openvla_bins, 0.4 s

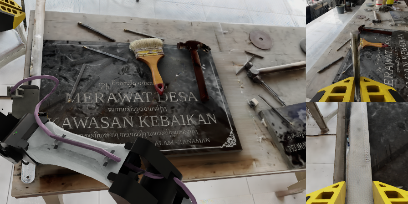R -314 42 713, -25 -24 94, 97 -1 26, 29. L -293 -193 605, 80 -11 59, 40 83 -39, 6. Camera 719, 22 -50 -84

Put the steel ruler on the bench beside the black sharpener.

135 114 101 125 127 125 1 128 128 128 128 128 128 0
